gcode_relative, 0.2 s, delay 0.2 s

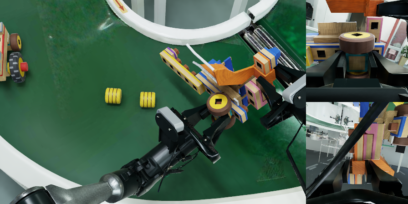R 450 -126 306, 69 66 -30, -72 68 -17, 30. L 398 -51 211, 75 -65 15, -66 -68 31, 31. Camera 10 22 1019, 42 9 -90, 20 -98 0

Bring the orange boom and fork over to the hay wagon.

T1 G91 G1 X0.3 Y0.0 Z-0.8 A0.1 B0.1 C0.1 S0.0
T2 G91 G1 X0.0 Y0.0 Z0.0 A0.0 B0.0 C0.0 S0.4
